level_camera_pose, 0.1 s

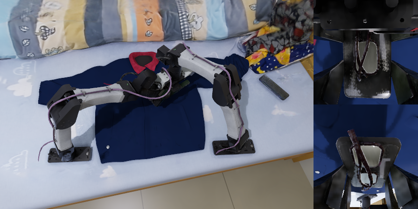R 53 858 508, 1 100 -1, 56 -1 -83, 76. L 10 860 479, 63 65 42, 55 1 -84, 76. Camera 964, 0 90 44, 100 0 0
R513714377501600499556499417076 L503715370563565542555501416076

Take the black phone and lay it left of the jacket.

R513714377501600499556499417087 L503715370563565542555501416035
